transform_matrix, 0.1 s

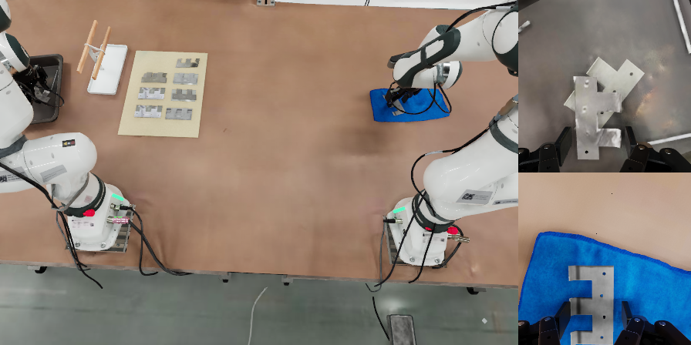R 459 -523 18, -1 0 -100, 35 -93 -1, 62. L 424 855 13, -1 6 -100, 98 -21 -3, 63. Camera -285 1 1067, 37 0 -93, 4 -100 2
right matrix: 0.935 0.355 -0.012 0.459 0.355 -0.935 0.004 -0.523 -0.010 -0.008 -1.000 0.018; gripper: 0.062
left matrix: 0.216 0.976 -0.013 0.424 0.975 -0.215 0.061 0.855 0.056 -0.026 -0.998 0.013; gripper: 0.063

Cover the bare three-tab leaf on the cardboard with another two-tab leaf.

right matrix: 0.935 0.355 -0.011 0.459 0.355 -0.935 0.004 -0.517 -0.009 -0.007 -1.000 0.017; gripper: 0.063
left matrix: 0.219 0.976 -0.004 0.426 0.974 -0.218 0.069 0.857 0.066 -0.019 -0.998 0.013
